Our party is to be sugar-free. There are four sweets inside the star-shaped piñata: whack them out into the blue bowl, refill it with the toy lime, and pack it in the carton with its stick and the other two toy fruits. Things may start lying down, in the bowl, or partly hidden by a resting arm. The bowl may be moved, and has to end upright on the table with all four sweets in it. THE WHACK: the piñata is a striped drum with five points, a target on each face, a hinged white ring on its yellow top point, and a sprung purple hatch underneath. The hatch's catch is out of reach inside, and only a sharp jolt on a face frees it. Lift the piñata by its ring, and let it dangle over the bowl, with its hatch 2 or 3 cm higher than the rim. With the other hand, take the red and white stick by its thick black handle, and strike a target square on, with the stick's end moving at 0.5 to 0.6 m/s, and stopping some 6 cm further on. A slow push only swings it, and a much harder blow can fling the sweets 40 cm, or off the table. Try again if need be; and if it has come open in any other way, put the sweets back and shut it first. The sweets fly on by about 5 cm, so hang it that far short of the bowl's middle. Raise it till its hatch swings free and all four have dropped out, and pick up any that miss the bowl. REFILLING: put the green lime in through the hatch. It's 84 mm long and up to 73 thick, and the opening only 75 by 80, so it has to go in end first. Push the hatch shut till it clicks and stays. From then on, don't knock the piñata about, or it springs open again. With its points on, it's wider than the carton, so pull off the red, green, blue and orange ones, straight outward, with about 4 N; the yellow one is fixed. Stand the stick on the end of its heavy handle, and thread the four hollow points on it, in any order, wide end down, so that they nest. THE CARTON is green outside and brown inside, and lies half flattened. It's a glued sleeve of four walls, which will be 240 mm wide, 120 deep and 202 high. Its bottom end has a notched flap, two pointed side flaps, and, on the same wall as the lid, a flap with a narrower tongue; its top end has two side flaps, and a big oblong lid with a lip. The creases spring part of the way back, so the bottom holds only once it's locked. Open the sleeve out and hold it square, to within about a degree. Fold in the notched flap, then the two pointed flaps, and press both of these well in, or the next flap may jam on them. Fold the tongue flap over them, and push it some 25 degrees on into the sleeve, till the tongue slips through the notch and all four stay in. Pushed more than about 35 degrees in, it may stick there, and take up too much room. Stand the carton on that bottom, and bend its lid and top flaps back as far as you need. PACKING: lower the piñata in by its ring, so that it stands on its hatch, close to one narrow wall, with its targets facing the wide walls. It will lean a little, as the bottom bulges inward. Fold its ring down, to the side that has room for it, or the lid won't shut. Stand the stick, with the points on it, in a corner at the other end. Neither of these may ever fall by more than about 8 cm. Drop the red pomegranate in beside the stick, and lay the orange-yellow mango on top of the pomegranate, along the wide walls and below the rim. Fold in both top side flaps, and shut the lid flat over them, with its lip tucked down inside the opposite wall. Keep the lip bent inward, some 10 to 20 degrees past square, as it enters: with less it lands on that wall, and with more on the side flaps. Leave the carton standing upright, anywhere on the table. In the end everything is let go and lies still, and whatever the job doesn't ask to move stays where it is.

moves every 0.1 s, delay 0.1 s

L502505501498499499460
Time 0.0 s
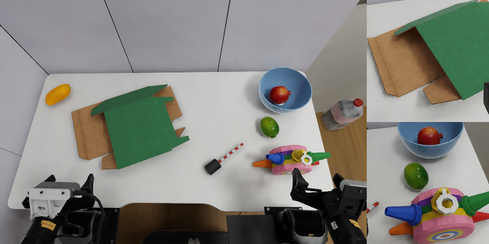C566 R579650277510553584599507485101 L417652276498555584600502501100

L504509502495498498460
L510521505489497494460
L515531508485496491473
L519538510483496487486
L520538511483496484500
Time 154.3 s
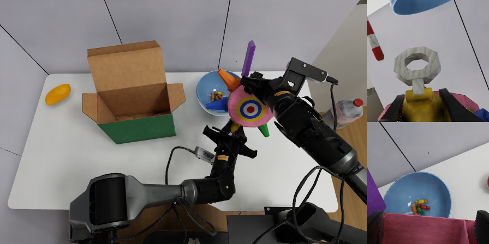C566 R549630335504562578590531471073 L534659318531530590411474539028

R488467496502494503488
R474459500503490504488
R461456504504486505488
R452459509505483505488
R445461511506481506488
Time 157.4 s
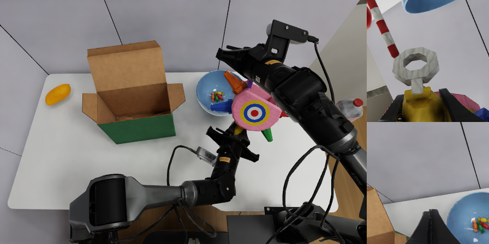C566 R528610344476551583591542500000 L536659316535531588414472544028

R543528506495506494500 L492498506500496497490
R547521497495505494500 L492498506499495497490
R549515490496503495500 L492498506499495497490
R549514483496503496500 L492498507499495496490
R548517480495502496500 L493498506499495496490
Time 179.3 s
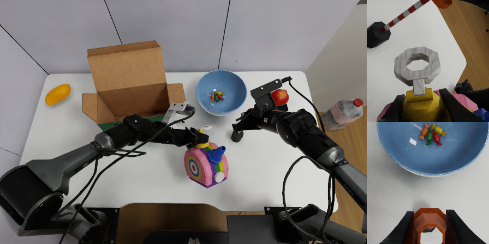C566 R543662327479581554593499537026 L509664307584553509552425459028

R498497501 L503499498
R498497501 L502499498
R498497501 L503499498
R498497501 L503499498
R498497501 L502499498
R498497501 L503499498
R499497502 L503499498
R499498502 L503499498
R500498501 L503499498
R500498501 L502499498
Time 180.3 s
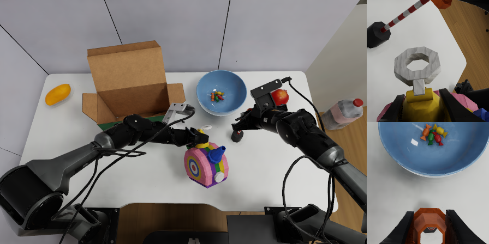C566 R543662327478581554593501537026 L510664307584553509552425459028

R500498501 L502499498
R500498501 L502499499
R500500501 L502499499
R501502502
R502508502
R503514502501501500490
R502523501
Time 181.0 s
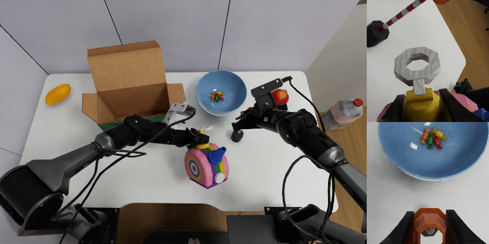C566 R543662327477580556593501537026 L510664306584553508552425459028

R502529500
R502531499
R502531499
R502531500
R502532500
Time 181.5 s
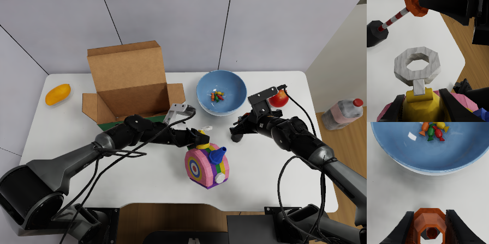C566 R543672327477580556593501536026 L510664306584553508551425459028

R502532500
R502531499
R502524499
R502521499
R502518498
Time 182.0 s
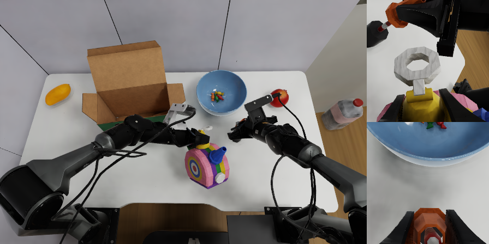C566 R543683328478580556593501536026 L510664306584553508551425459028

R502517498
R502515498
R502514498
R502511497
R502511497499500500490
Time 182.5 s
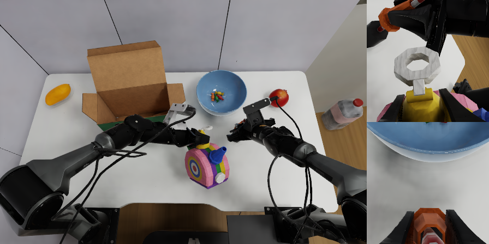C566 R543688328478580556593501536026 L510664306584553508551425459028

R502512497
R501512497
R501510497
R502507497
R502505497
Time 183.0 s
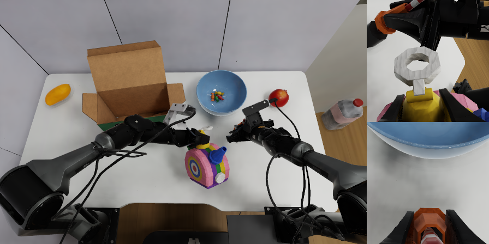C566 R543691328477580556593502535026 L510664306584553508551425459028

R502504496
R502505496
R502505496
R502504496
R502504496
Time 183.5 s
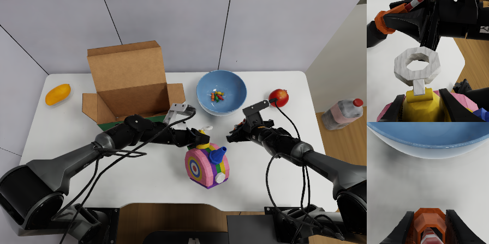C566 R543691328478580556594501535026 L510664306584553508551425459028

R502504496
R502504496
R502504496
R502504496
R502504496
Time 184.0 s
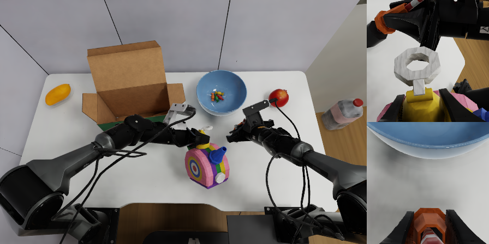C566 R543691328478580556594501535026 L510664306584553508551425459028

R502504496499500499525
R502504496499500499525
R502503495499500499520
R503502494
R506497487
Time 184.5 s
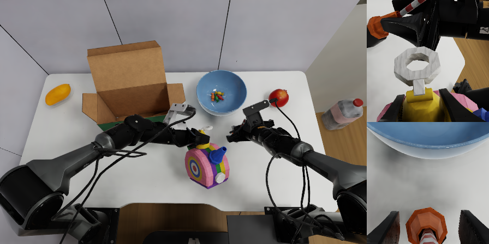C566 R543691328478580556594502535049 L510664306584553508551425459028

R509492480500499498500
R511483471500500499500
R511477465499500501500
R505466461501501506500
R500459458503501509500
